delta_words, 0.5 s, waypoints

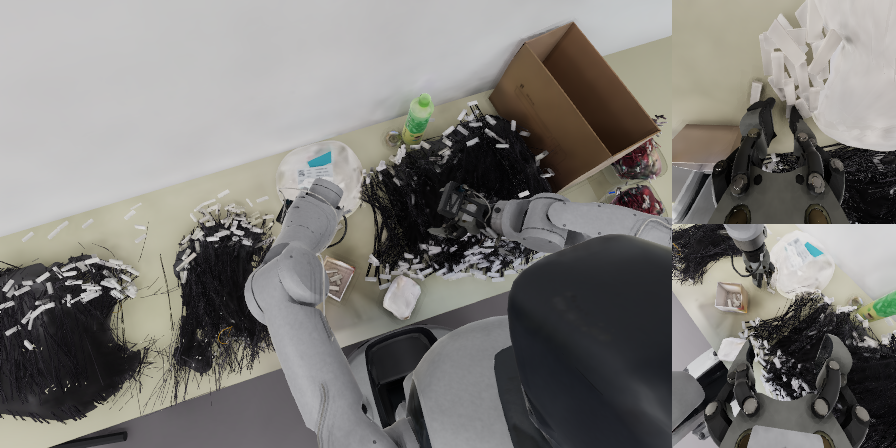R 235 921 281, -71 65 28, 37 0 93, 89. L -33 1140 294, 0 100 0, 39 0 92, 17. Camera 1156, 0 96 26, 100 0 0

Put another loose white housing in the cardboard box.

R open 2 L away 2 tipaway 0 open 1
